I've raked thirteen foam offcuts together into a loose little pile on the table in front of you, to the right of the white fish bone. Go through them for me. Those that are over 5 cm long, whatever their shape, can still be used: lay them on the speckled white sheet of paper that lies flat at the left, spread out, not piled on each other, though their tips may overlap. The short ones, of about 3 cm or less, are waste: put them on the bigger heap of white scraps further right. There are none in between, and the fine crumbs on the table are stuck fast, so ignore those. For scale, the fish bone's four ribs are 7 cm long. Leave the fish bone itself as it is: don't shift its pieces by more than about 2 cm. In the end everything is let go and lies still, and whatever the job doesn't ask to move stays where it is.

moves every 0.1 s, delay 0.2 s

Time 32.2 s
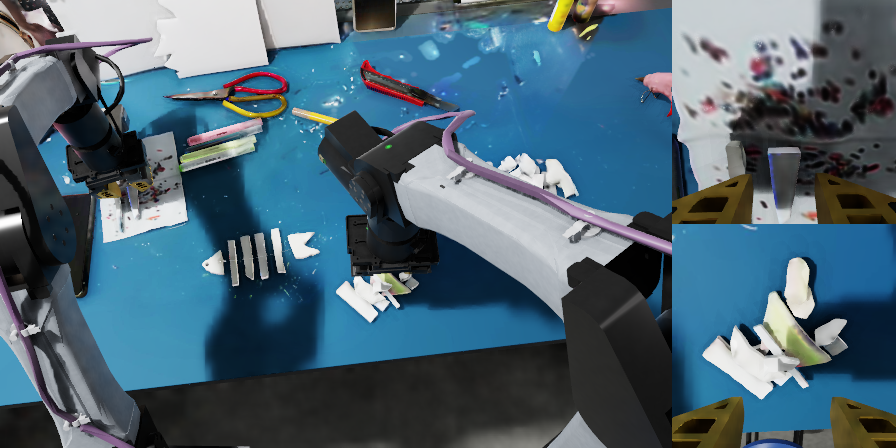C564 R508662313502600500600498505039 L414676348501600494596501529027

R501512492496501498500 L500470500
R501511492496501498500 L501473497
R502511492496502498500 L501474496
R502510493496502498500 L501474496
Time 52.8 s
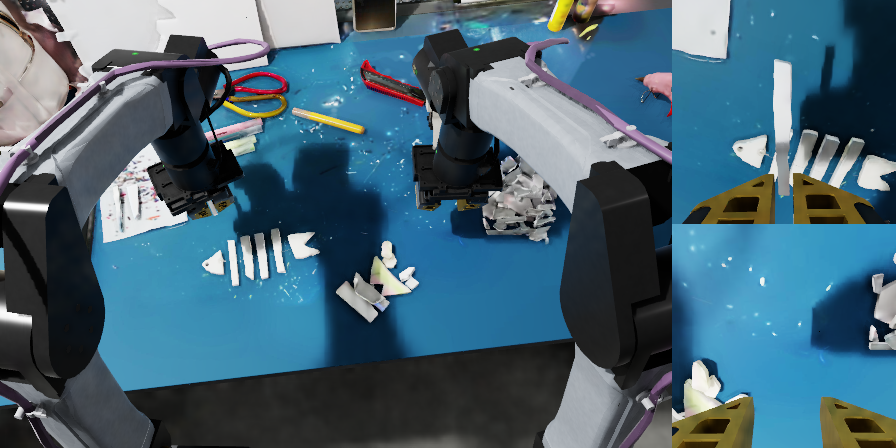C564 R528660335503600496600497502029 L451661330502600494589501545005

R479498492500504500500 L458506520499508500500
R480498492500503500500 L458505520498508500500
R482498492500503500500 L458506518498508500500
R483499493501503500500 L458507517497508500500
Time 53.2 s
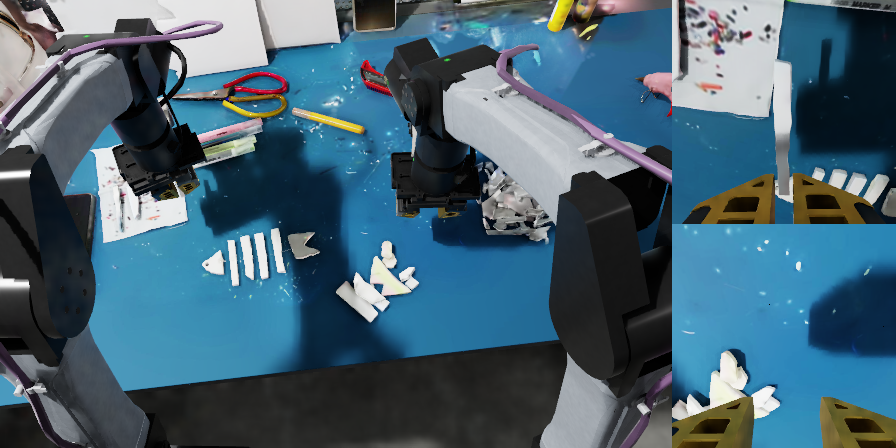C564 R522660332503600496600497501029 L439661338502600496591500541005

R485499493500503500500 L458507515497508500500
R486500494500503500500 L458507515497508499500
R487500495 L458509515497508499500
R488501495 L458511514497508499500
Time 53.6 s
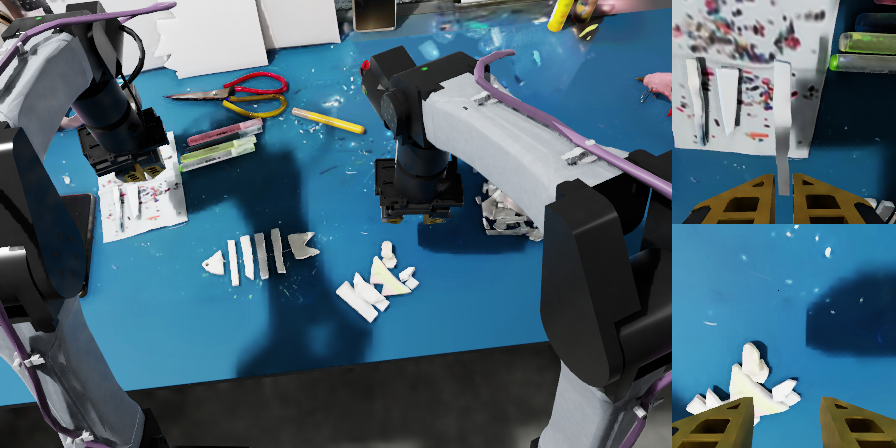C564 R516660330503600496600497500029 L425661346501600496593500537005

R488502495 L459517513497508499500
R489503496 L461522512496507499500
R490504496 L469529508496507499500
R491505496 L476535506497507499500
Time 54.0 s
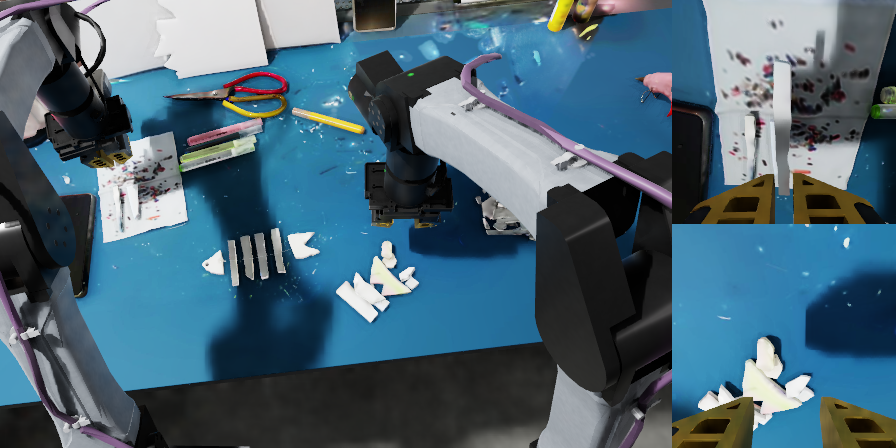C564 R513660329503600497600497499029 L413662352501600497594500533005

R492506496 L486536501497506499500
R493507496 L490536503499505499500
R494507497 L491533504501503500500
R494508497499502500500 L492533503
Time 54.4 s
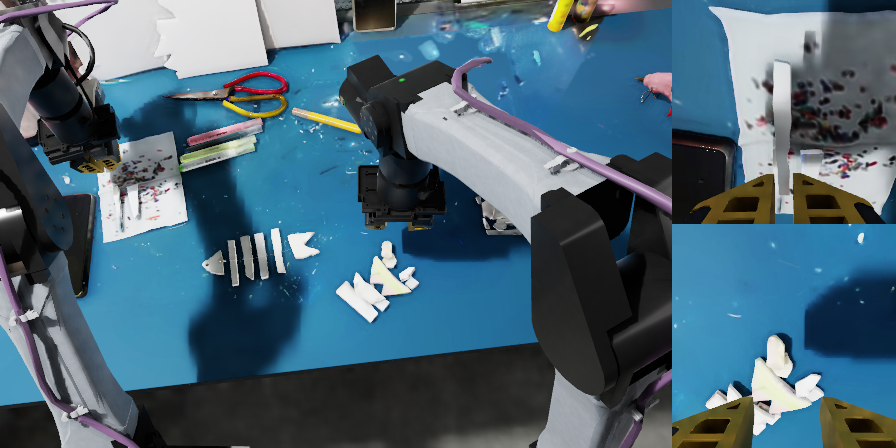C564 R511661328503600497600497499029 L407669353502600493596500529005

R495508497 L492527503
R495509497 L492522503
R495509497 L492519503500501500514
R495509498 L492517502500501499512
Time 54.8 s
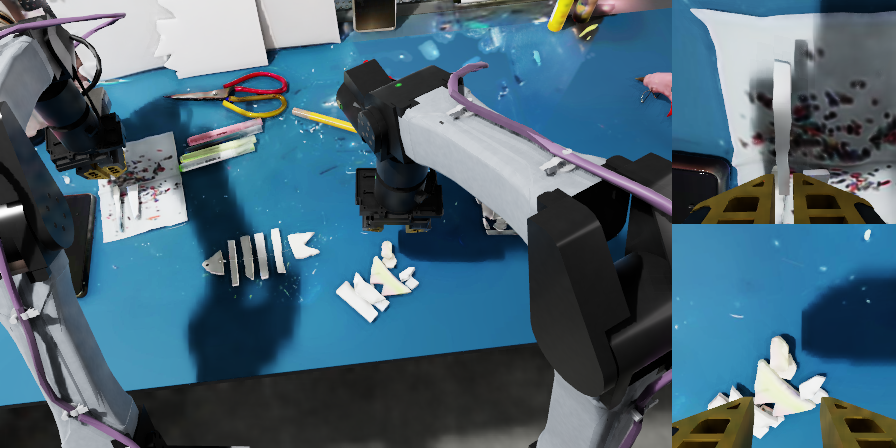C564 R511662328502600497600498498029 L407673353502600493596500528005

R495509498 L492516501500501499507
R496510498 L492514501
R496511497 L493504501
R496512497 L495494501
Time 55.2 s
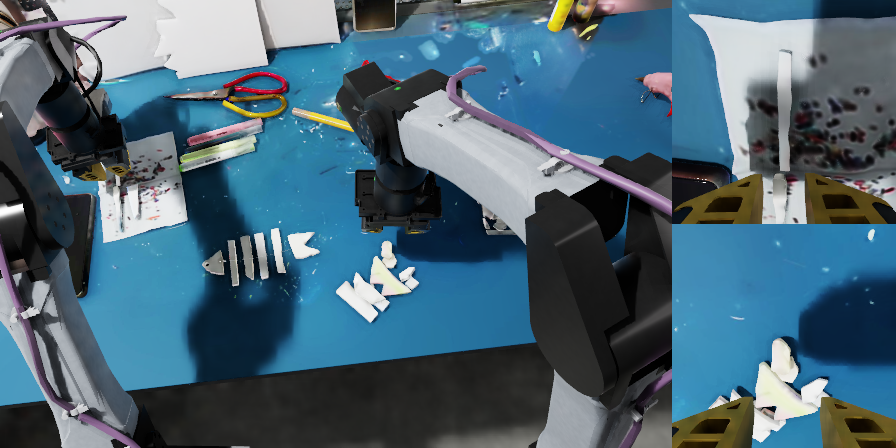C564 R510663328502600498600498498029 L407674354502600493596500527016

R496512497 L496486501
R496511498 L496480501
R497511497 L497479498
R497511497 L498483495
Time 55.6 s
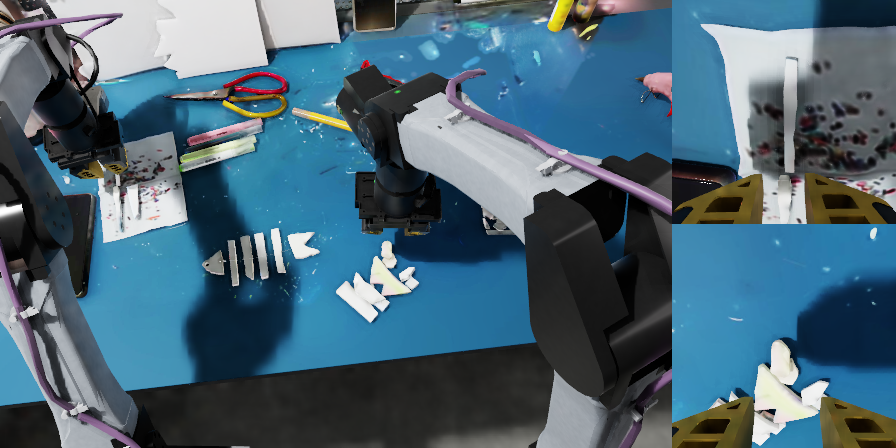C564 R511664328502600498600498497029 L406673355501600495596500527016

R497511496 L498485494
R497510497 L498484495
R497510497 L497483497
R497509496 L497484497
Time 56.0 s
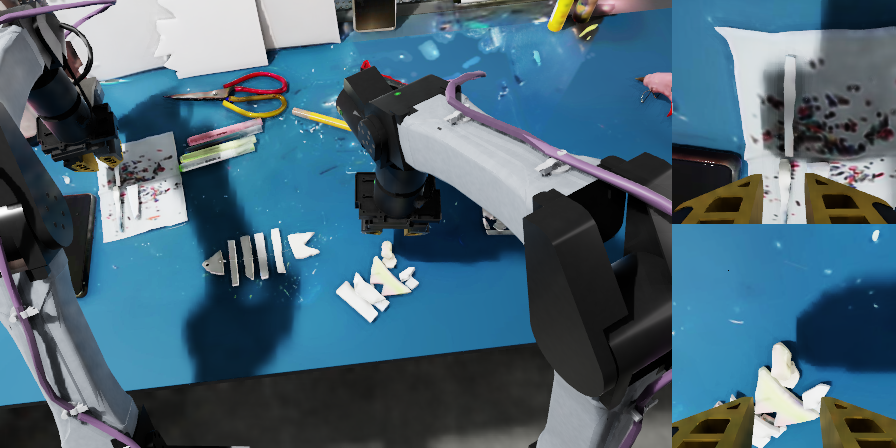C564 R510664328502600499600498497029 L406669355501600494596500527016

R497509496 L498484497
R497509496 L498485496
R498508497 L497487497
R500506498 L497490497
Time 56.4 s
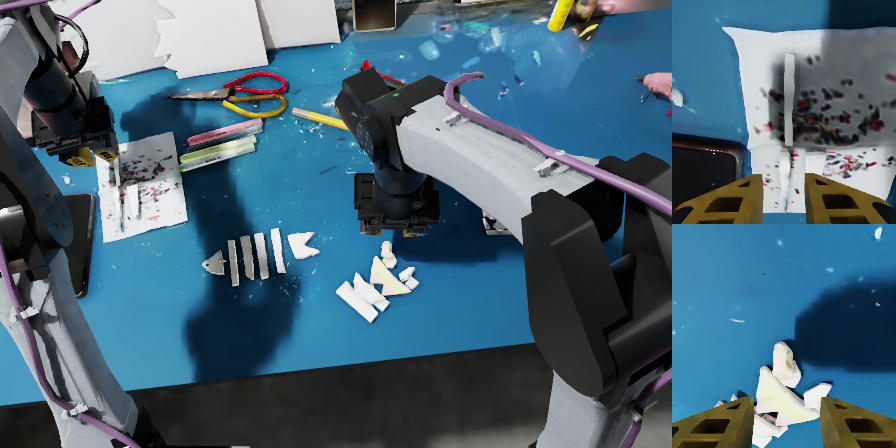C564 R510664328502600498600498497029 L406666355501600494596500527016

R500503500 L498492497
L497494497
L497494497
L497494498
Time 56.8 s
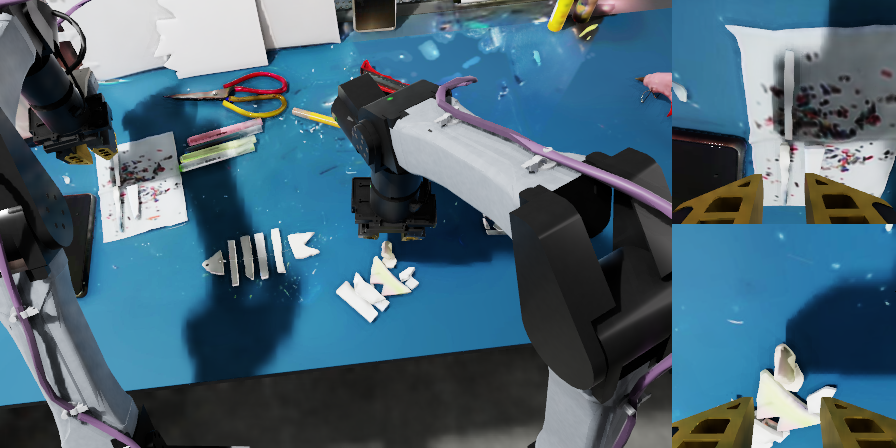C564 R510666327503600497600497497029 L406664355502600493596500527016

L498495499
L500496500
L501497501
L501497501
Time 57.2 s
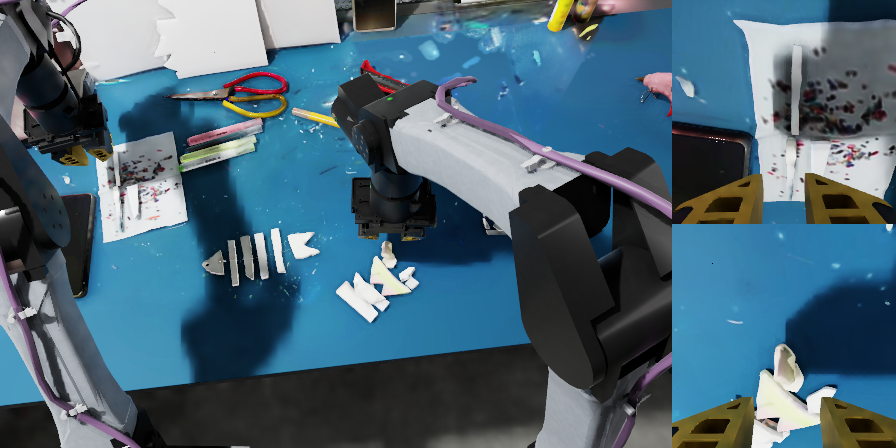C564 R510666327503600496600497497029 L405664354502600493596500527016

L501497501
L501497501
L501497501
L501497501
L501497501
L501498501
L501498501
L501498501
L501498501
L501498501
L501498501
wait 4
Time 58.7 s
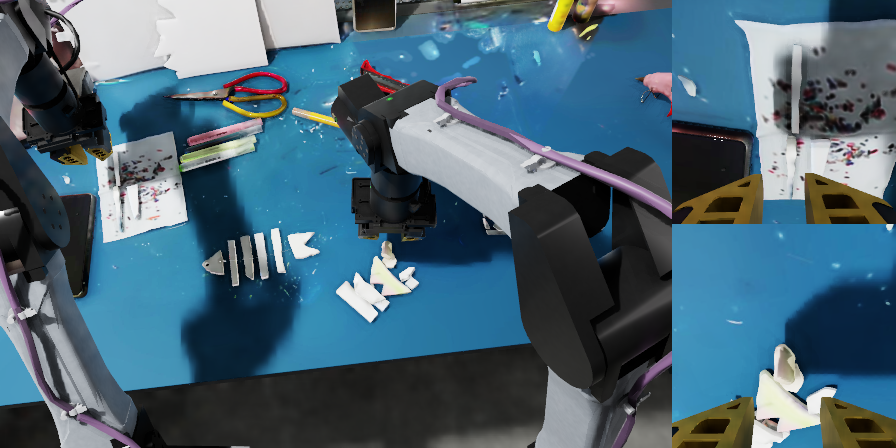C564 R510667327503600496600497497029 L404663354502600493596500527016

hold
R499505501
R499510502
R498515502
R499517501
R500517499
R501518497
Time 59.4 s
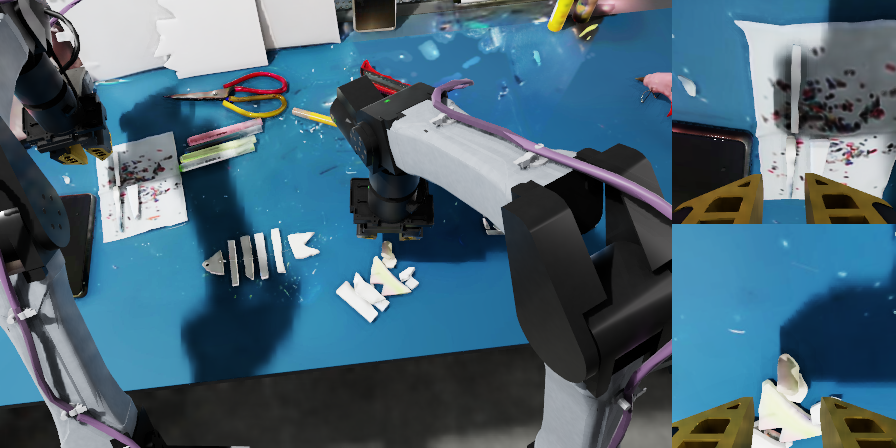C564 R509668328503600497600497497029 L405663354502600493596500527016

R502517496
R502516495
R502514495
R502513495
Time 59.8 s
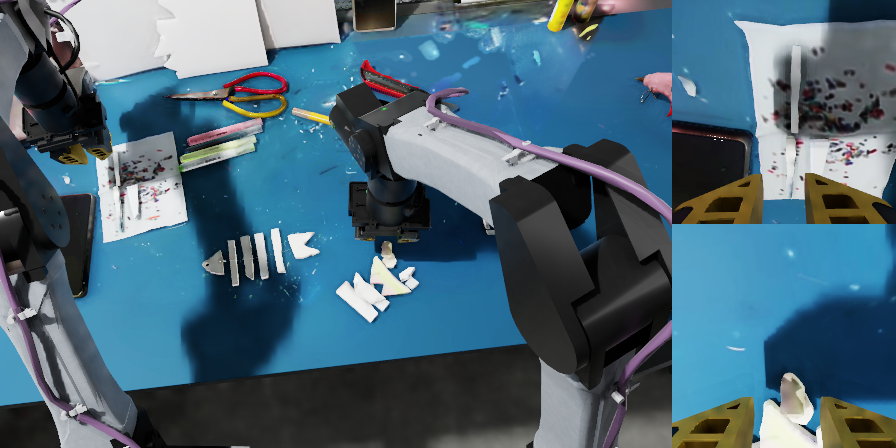C564 R509672329502600498600498497028 L405663354502600493596500527016

R502512495
R503511494
R503510494
R503508494
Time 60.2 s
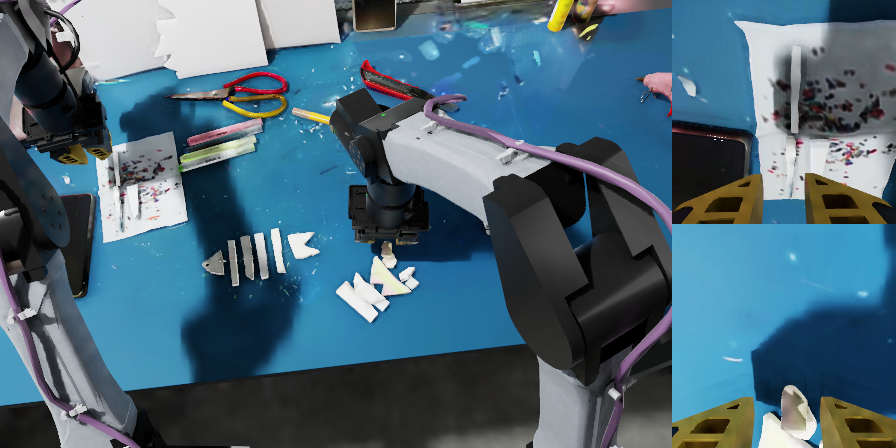C564 R508674329502600498600498497028 L405663354502600493596500527016

R503507494
R503506493
R503506493499500499495
R503505494499500499495
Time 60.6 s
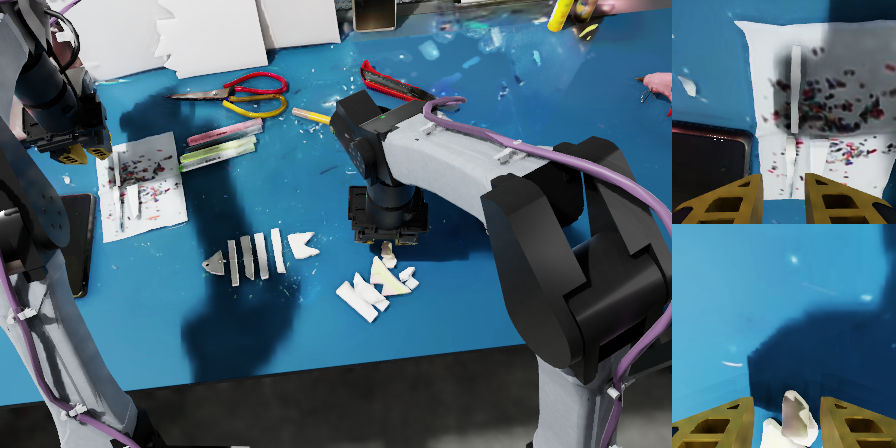C564 R508675329502600498600498497028 L405663354502600493596500527016

R501502497500500499492
R499499500500500500492
R499499500500500500492
R499499500500500500492
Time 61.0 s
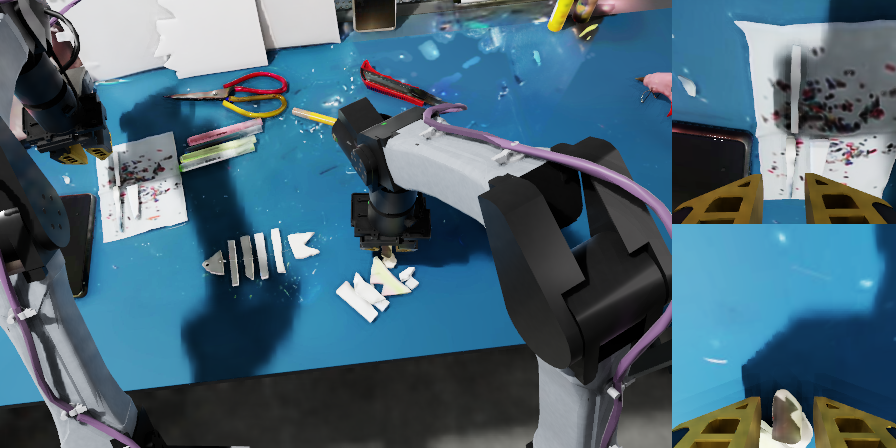C564 R509677328503600497600497497020 L405663354502600493596500527016

R499499500500500500493
R499499500500500500495
R499499500500500500495
R500499500500501500495
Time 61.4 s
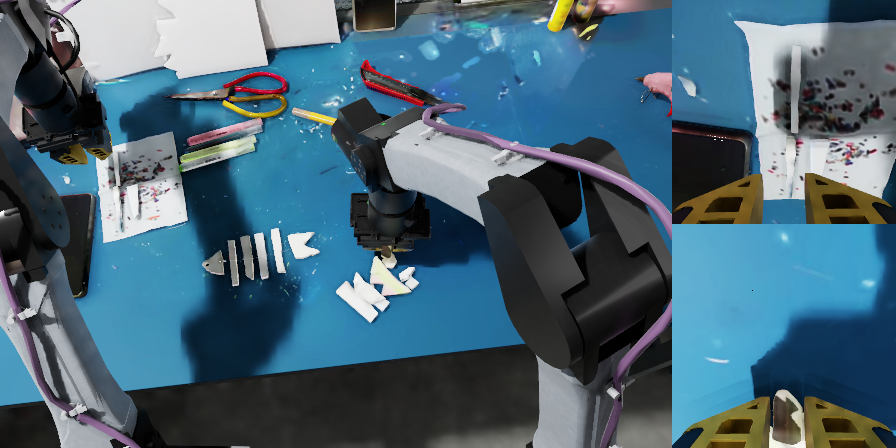C564 R509677328503600497600497497012 L405663354502600493596500527016

R500492501500501500506
R500486501
R500473501
R500461500
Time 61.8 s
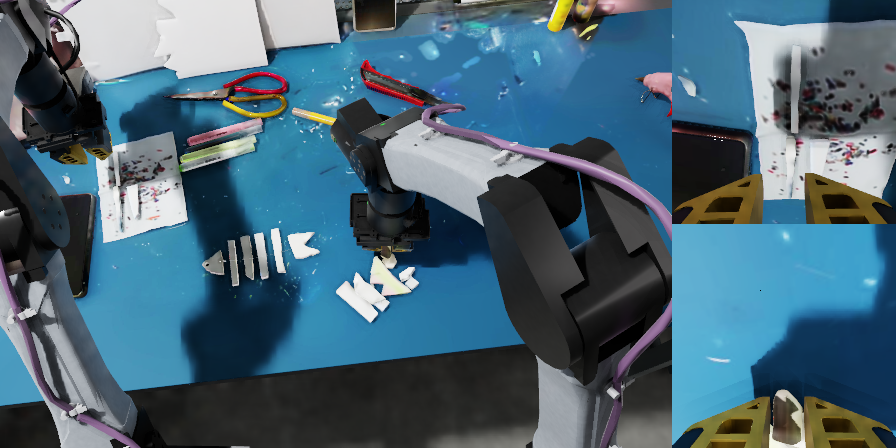C564 R509677328503600497600497497012 L405663354502600493596500527016

R501454499
R503450496
R504459494
R504469494
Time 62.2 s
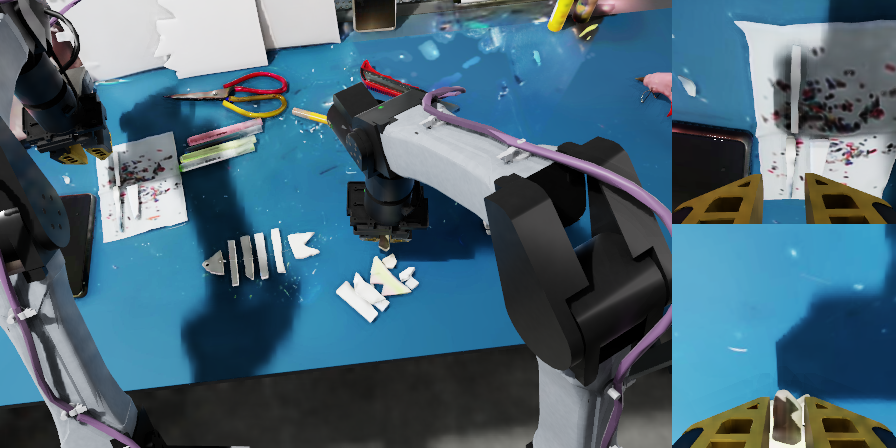C564 R508671329503600497600497496012 L405663354502600493596500527016

R504479493
R503484495
R502484497
R502484498
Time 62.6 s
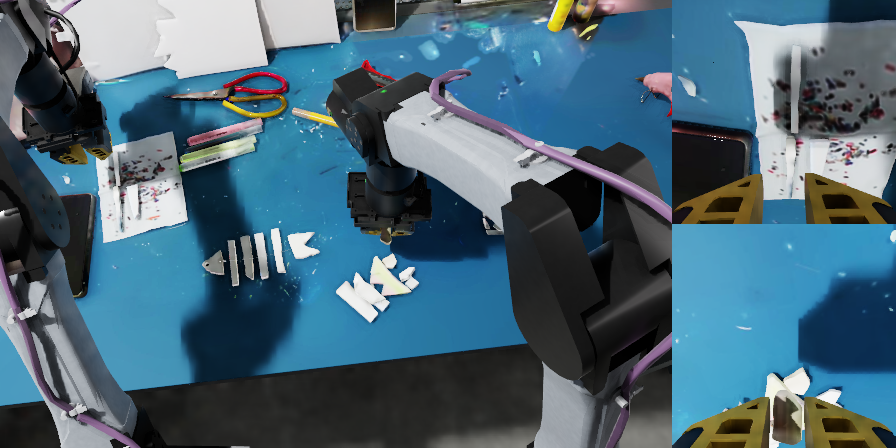C564 R508666329503600496600497496012 L405663354502600493596500527016

R501485499
R500488500
R500493500
hold
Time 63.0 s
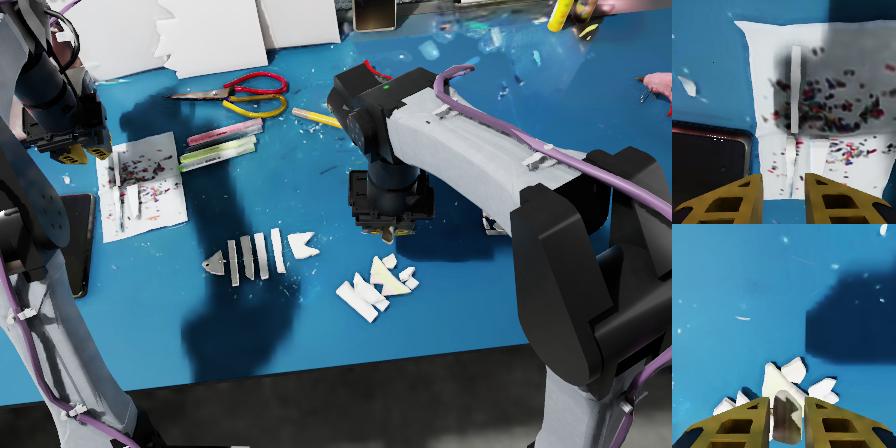C564 R509663328503600496600497496012 L405663354502600493596500527016

R501502499
R500502500
R500502500
R500502500
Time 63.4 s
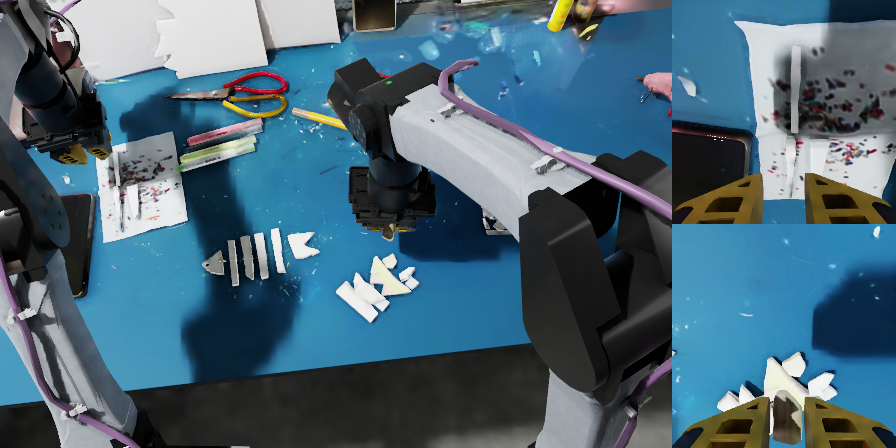C564 R509661328503600497600497496012 L405663354502600493596500527016

R500502500
R500502500
R500502500
hold
R500502500
R512502504 L511500494500505500500
R523502508 L523500489499510500500
R534502511 L534500483499515500500
R542502513 L542499484500519500500
R543501512500496500500 L544500486502520500500
R541499512501495501500 L541501486502520500500
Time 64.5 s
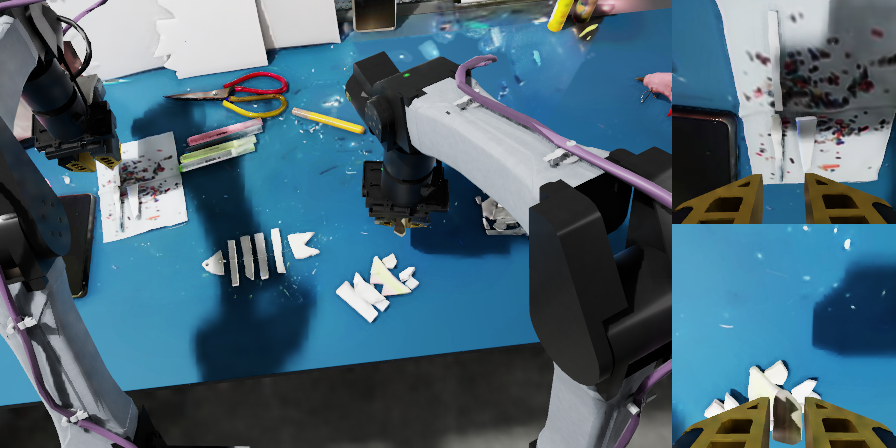C564 R515662330503600496600497493012 L410662350502600491598500520016

R540499512502494501500 L539503485502520499540
R540499512501494501500 L539503485501520499540
R540500512501494501500 L540504485501520499527
R540500513502494500500 L542504484501520499507
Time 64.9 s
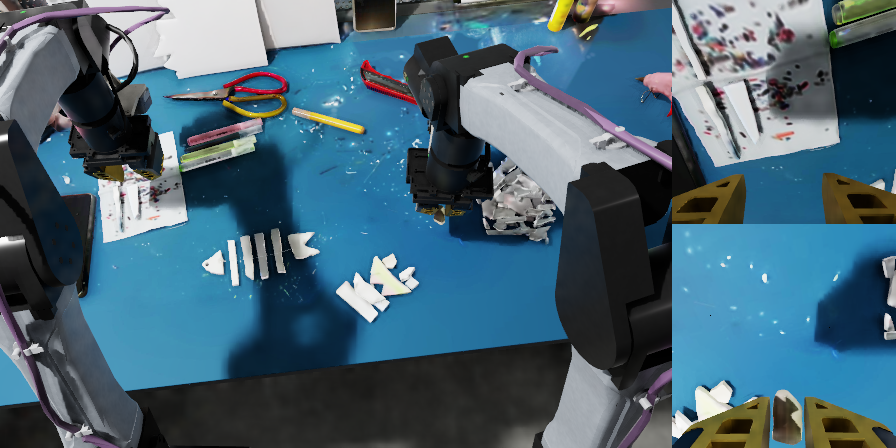C564 R528662334503600495600497492012 L423661345501600491600499501044

R540501514502494500500 L542504483501520499500
R540501515502494500500 L541504483501520498500
R539505517502494500500 L541504483500520498500
R539508519501494500500 L541504482500520498500
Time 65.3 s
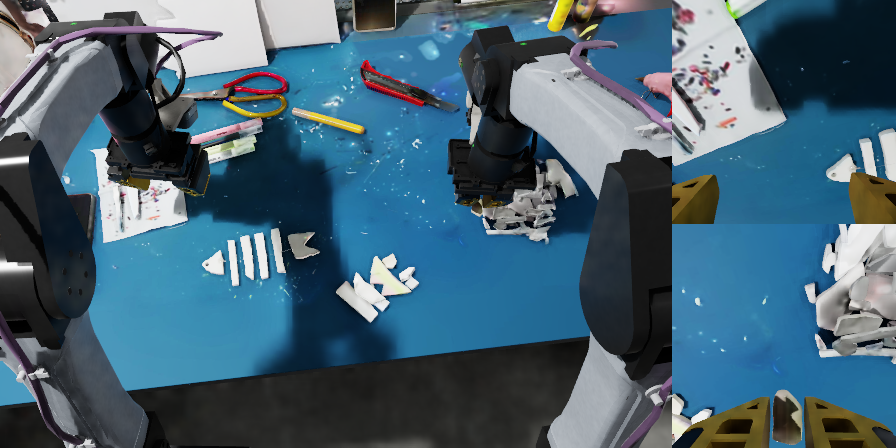C564 R541662337503600495600497492012 L436660340500600491598499482061

R533516518501494500500 L541505481500520499500
R529525516500494500500 L541505480500519499500
R519530512500495500500 L540504480500519499500
R513532511500495500500 L540504480499519498500
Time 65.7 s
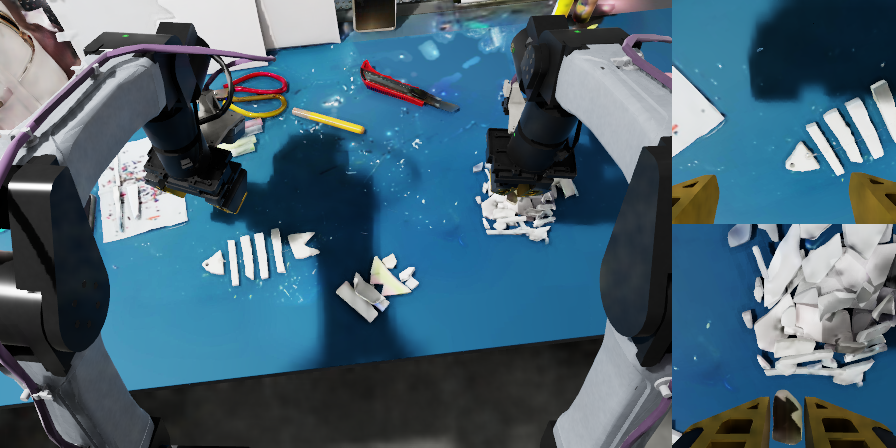C564 R552662341502600497600497492012 L449660335499600491593498463061

R507530508501496500500 L540505480499519498500
R505530505500496500500 L540505479499519498500
R505525502499497500500 L540506478499519499500
R505521503 L540505478499519499500
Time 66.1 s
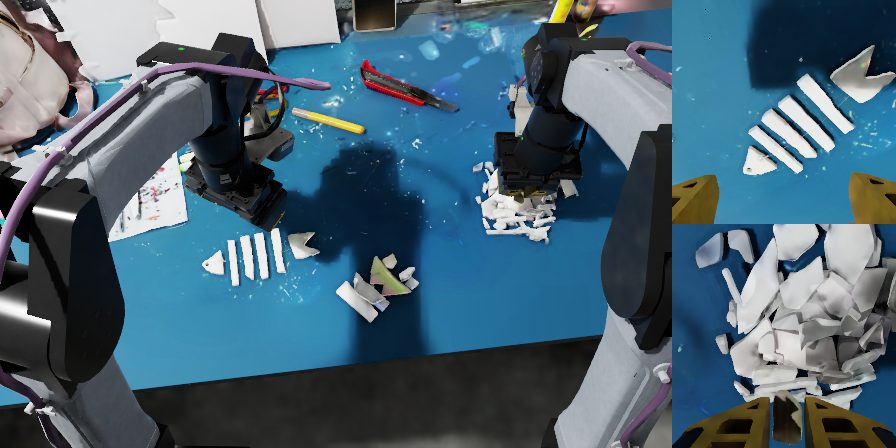C564 R555667343502600497600498494012 L462659331499600491584497447061

R505518503499498500514 L539505478499519499500
R505516501499498500512 L539505478499518499500
R505515500499498500507 L538505478498518499500
R505514500 L539505479498519499500
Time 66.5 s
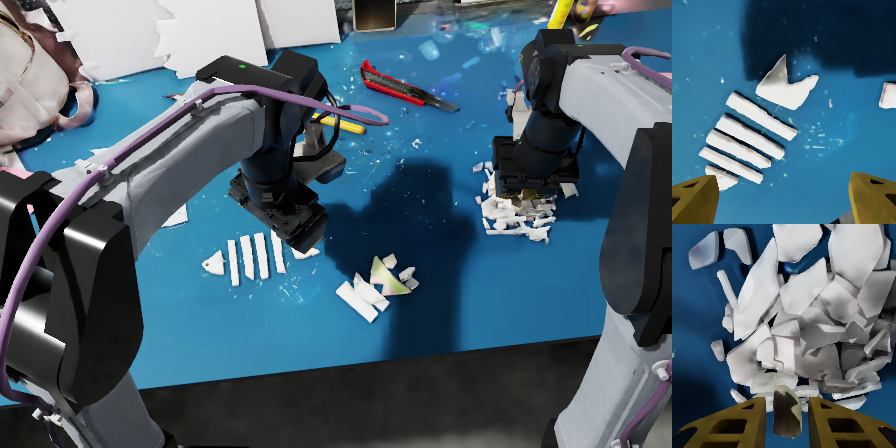C564 R555668343502600497600498495020 L476659325498600491573496432061

R505502500 L537505481498518499500
R504490501 L535506483498517499500
R503478502 L529510485498514500500
R503470501 L523514487497512501500
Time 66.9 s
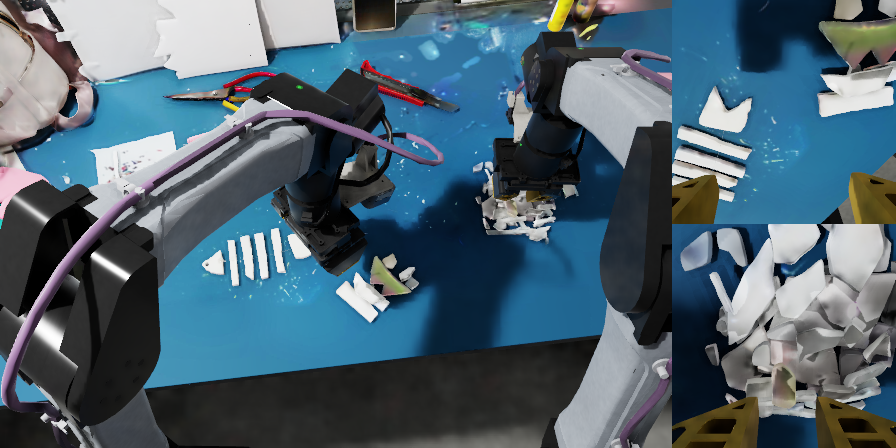C564 R556670343502600498600498495024 L487659320498600492561495421061

R503472499 L515516491496509502500
R503480496 L513518494496508502500
R503486495 L513519494496508502500
R503488497 L514520493497508502500
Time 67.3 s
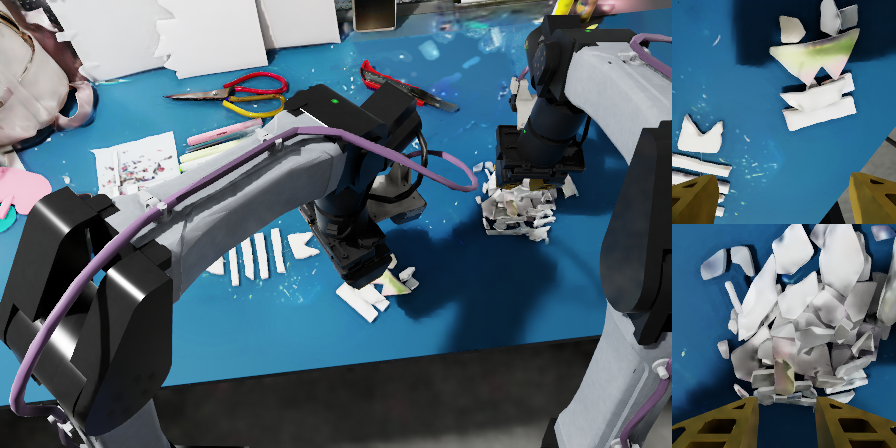C564 R556665345502600498600498495024 L495658317499600494551495414061

R503488499 L514520493497508501500
R503488500 L511521495497507501500
R503488500 L508522497497507501500
R503489501 L506524498497506501500
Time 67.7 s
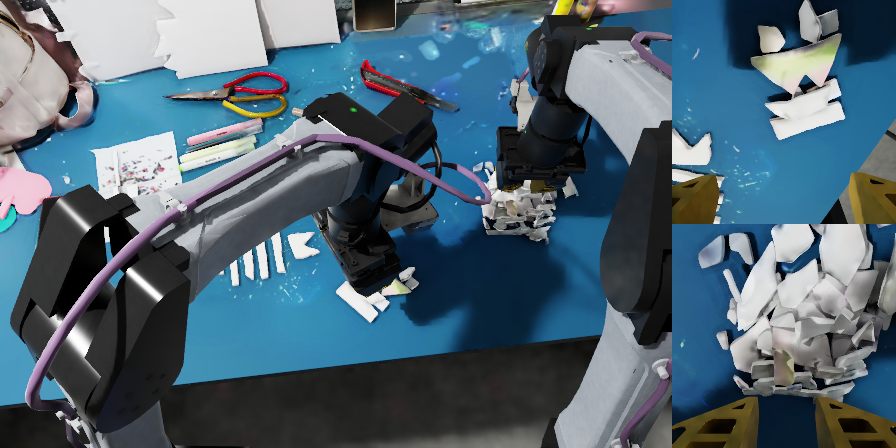C564 R556664343502600496600498496024 L498659315498600493546495411061

R502491500 L505526497497505501500
R501494500 L504527496497504502500
R500498500 L502529495497503502500
L500528493496503503500
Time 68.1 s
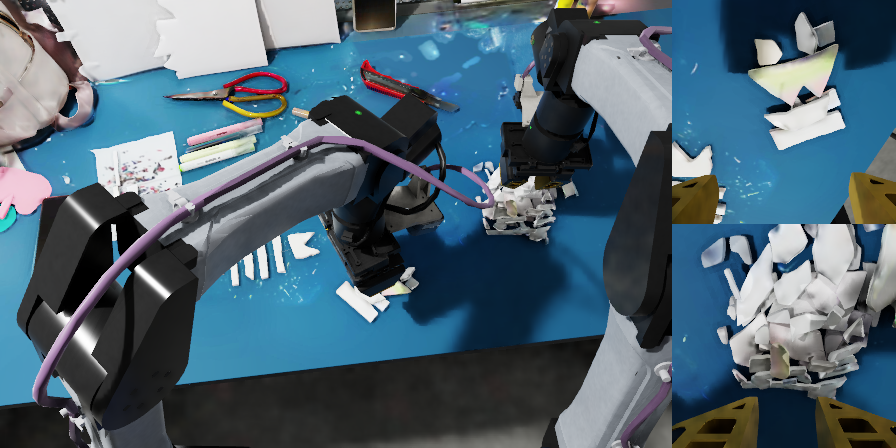C564 R557662343502600497600498496024 L500661316499600494543495410061

L499525494496503503500
L500522494496503503500
L499522494496503503500
L499522494496503503500
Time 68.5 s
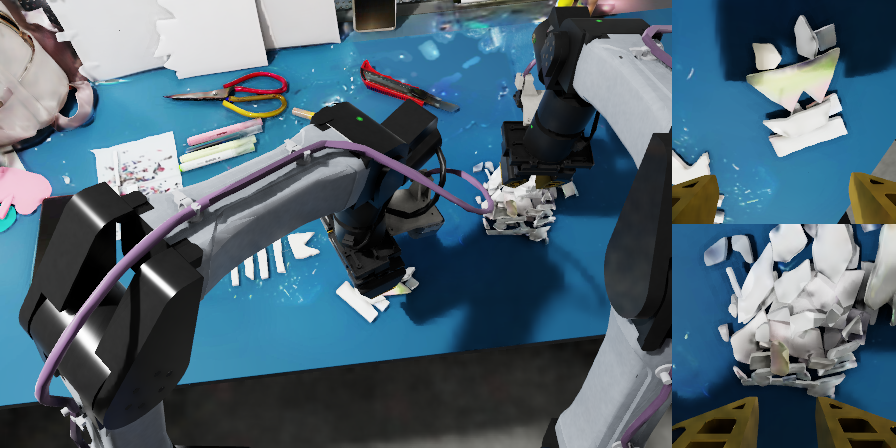C564 R557661343502600497600498497024 L501662316499600494543495410061

L499522493496503503500
L499519494496503503500
L500510496497502502500
L501503499
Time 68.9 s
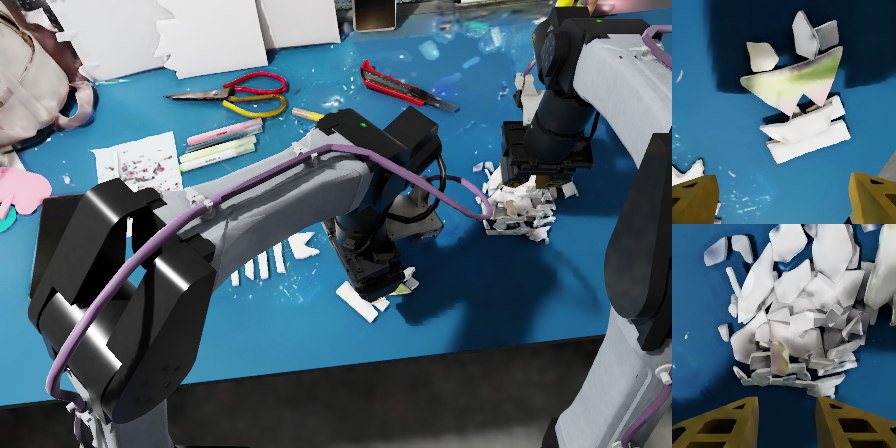C564 R557661343502600497600498497024 L500666315497600492542494409061

hold
hold
hold
hold
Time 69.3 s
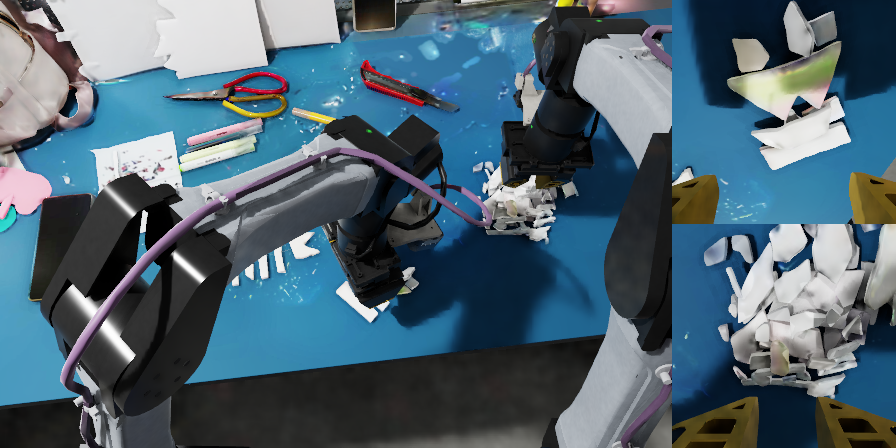C564 R557661343502600497600498497024 L500668314496599490541493409061

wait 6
L502505500
L504511499
L505516498
L506519497
L503519497
L500519497
L499517498
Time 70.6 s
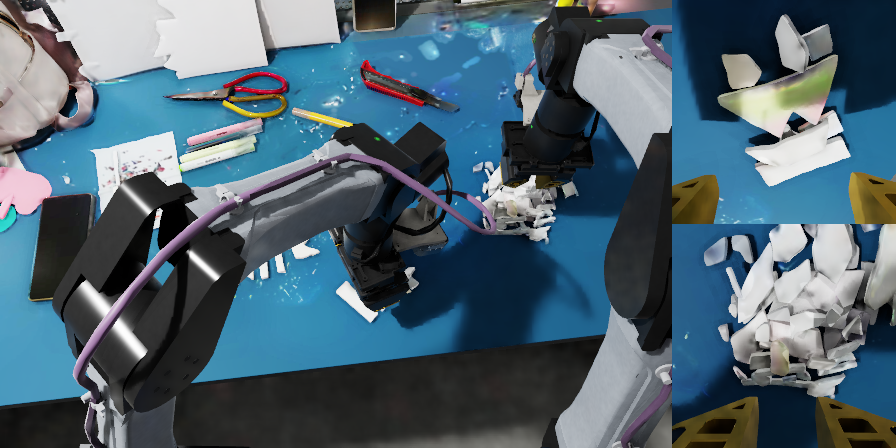C564 R557661343502600497600498497024 L502671314496599491539493408062

L499516498
L499514499
L498512498
L498510498
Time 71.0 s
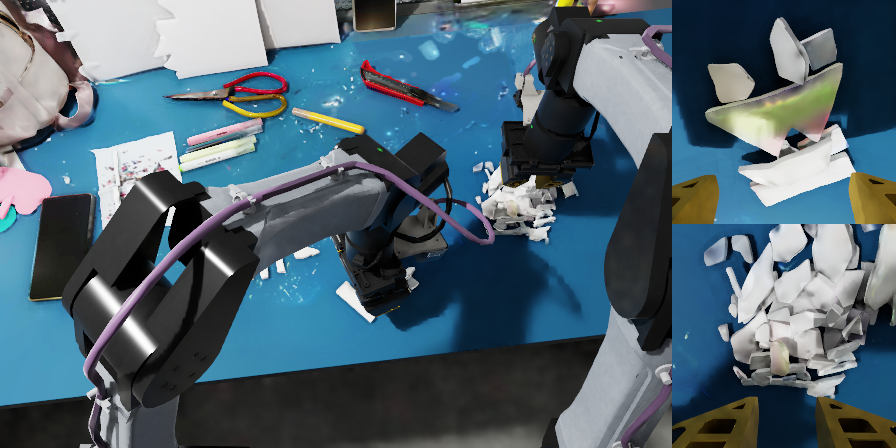C564 R557661343502600497600498497024 L503675314496600491538493408062

L498508497
L497507497
L497506497
L496506497499497501495
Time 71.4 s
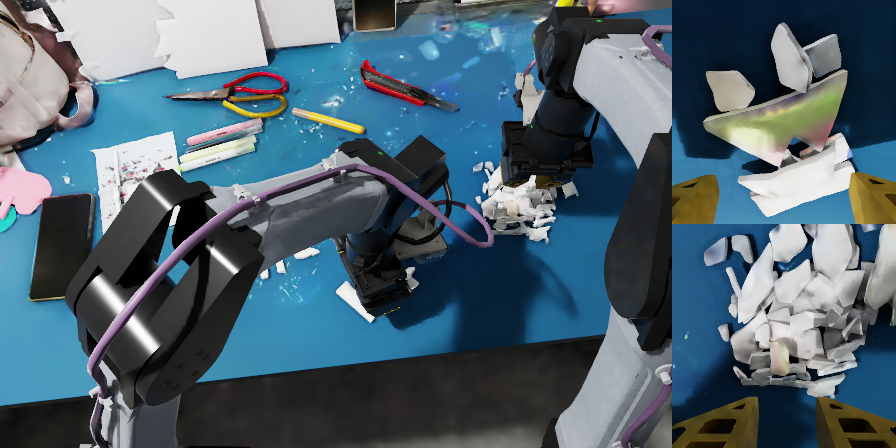C564 R557661343502600497600498497024 L503676314497600491538493408062

L497506497500497501495
L497505497500497501492
L498503499500498500492
L500500501500499500492
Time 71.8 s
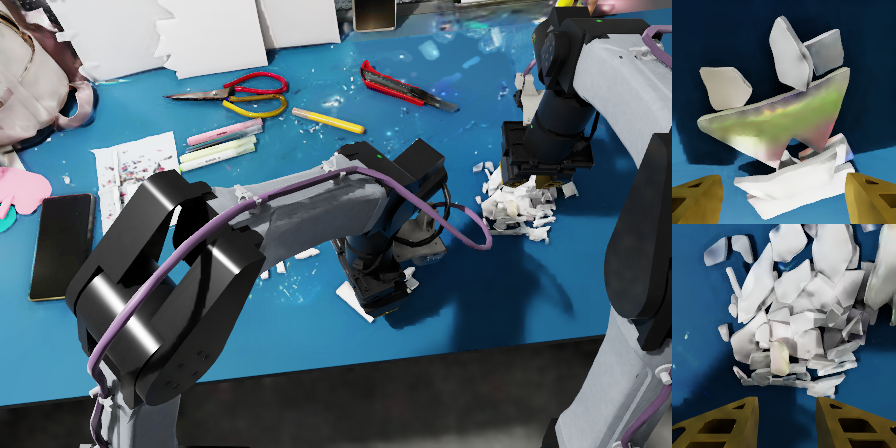C564 R557661343502600497600498497024 L502677313496599491540493408056

L500499501500500500492
L500499501500500500492
L500499501500500500492
L499499502501500500492
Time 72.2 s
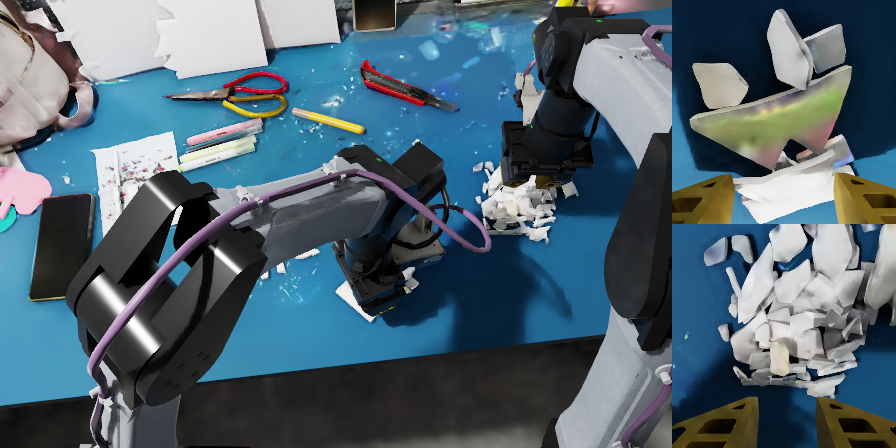C564 R557661343502600497600498497024 L502678313497599490541493409044

L499499502501500501492
L499500503502500501492
L498500503502500501492
L498500503502500501492
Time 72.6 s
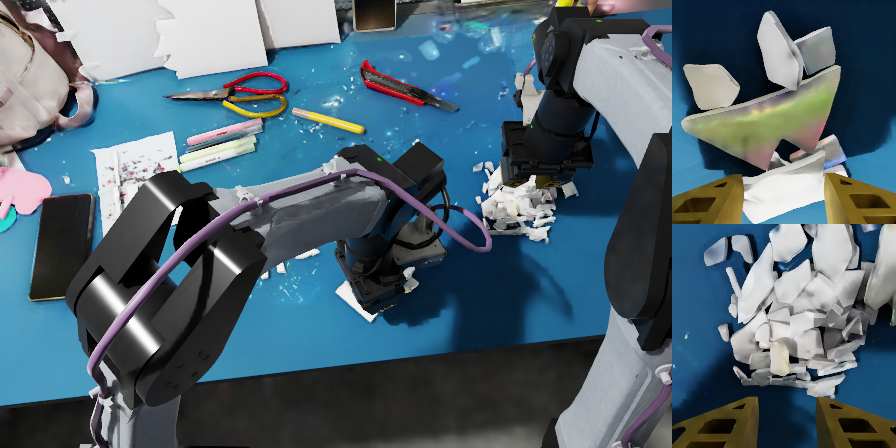C564 R557661343502600497600498497024 L503678312497599489541491409035

L498500503501500501492
L498500502501500500492
L499500501500500500492
L499500500500500500492
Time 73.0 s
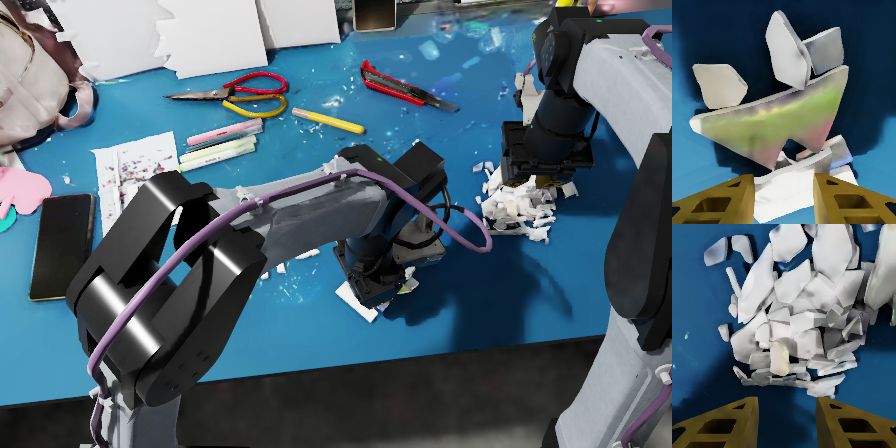C564 R557661343502600497600498497024 L502677313496600491541493409023

L499500499500500500492
L499500500500500500493
L499500499499500500494
L499500499499500500495
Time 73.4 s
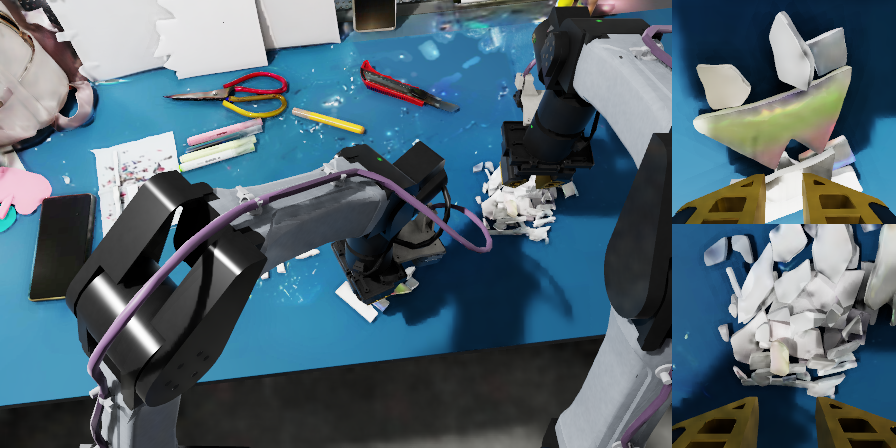C564 R557661343502600497600498497024 L502677313496600491541494409013

L499500499499500500495
L499501499499500500495
hold
hold
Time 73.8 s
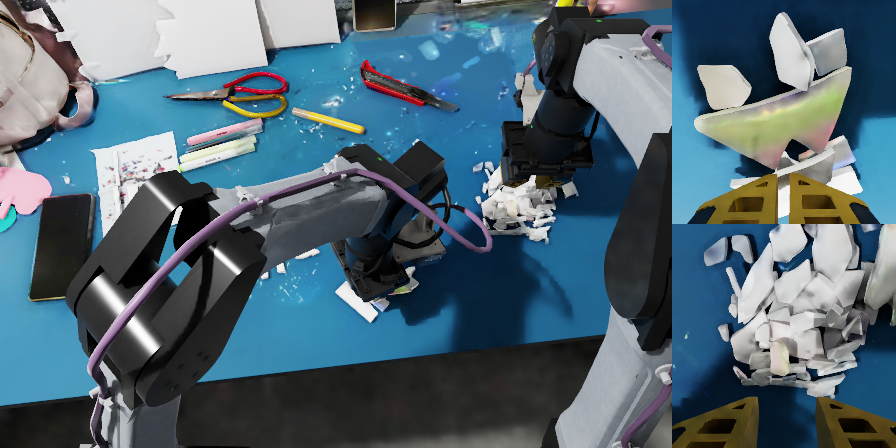C564 R557661343502600497600498497024 L502677313496600491541494409001

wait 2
L500494499500500500506
L500488499
L500476499
L499464499
L499455500
L499449500
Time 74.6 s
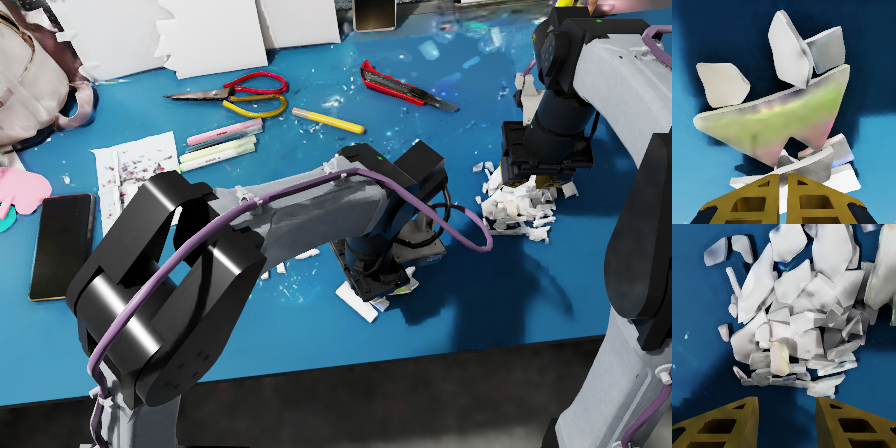C564 R557661343502600497600498497024 L502677313496600491541493409000

L498457498
L497465497
L496475497
L497479498
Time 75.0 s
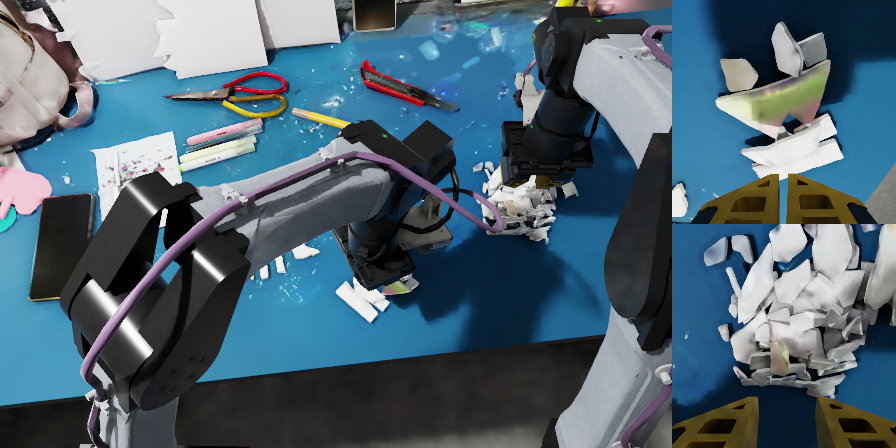C564 R557661343502600497600498497024 L503669314496599490541493409000

L499479500
L500479500
L500481501502500498500
L500486501
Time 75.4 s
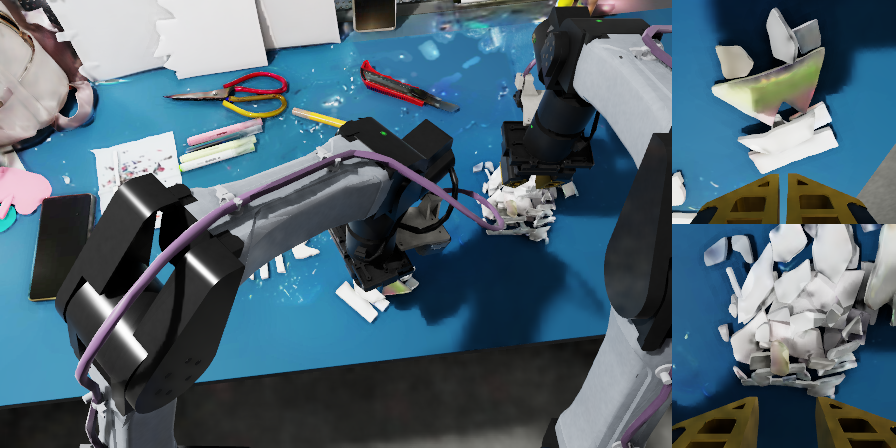C564 R557661343502600497600498497024 L502667313494599489541492409000

L500494501
hold
L500502500
L501502500
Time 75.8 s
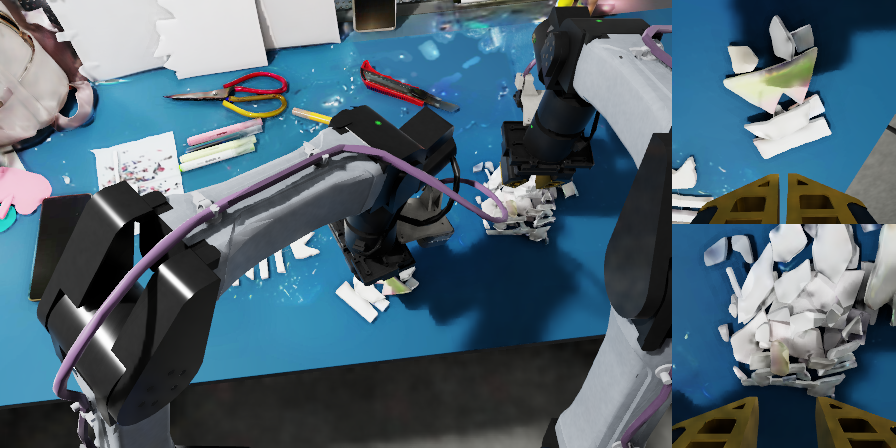C564 R557661343502600497600498497024 L502663313497600491541493409000

L501502501
L501502501
L500502501
L500503500
L500503500
L500503500
L500503500
L499510501500500500540
L498518501500500500540
L497524501500500500540
L496529501501500500526
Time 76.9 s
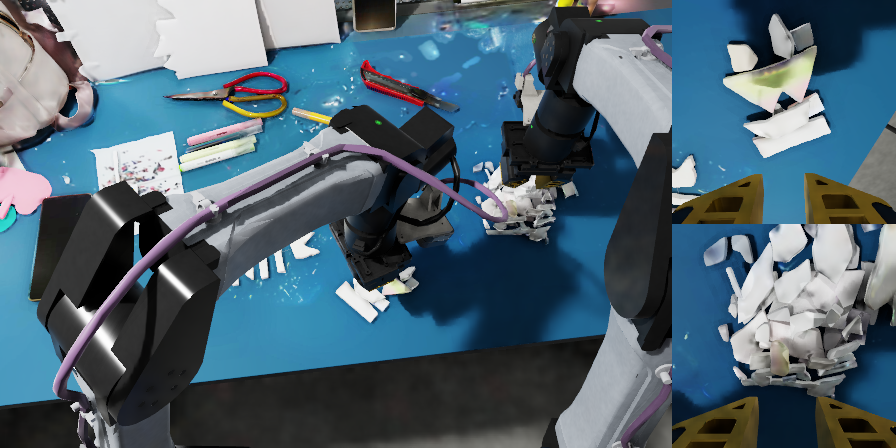C564 R557661343502600497600498497024 L502662313496600491541493409016

L499528503501500500517
L500528504501500500505
L501527505
L500527503
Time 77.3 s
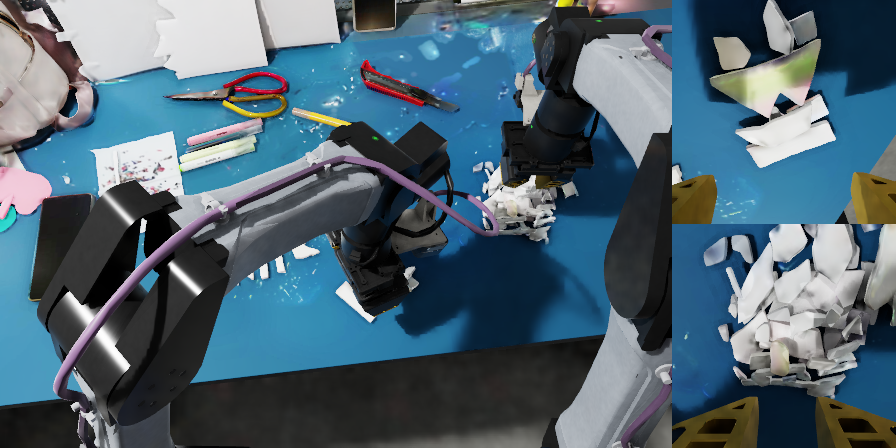C564 R557661343502600497600498497024 L501667312496599490541493409064

L499523502
L499521502
L499520502
L499520501
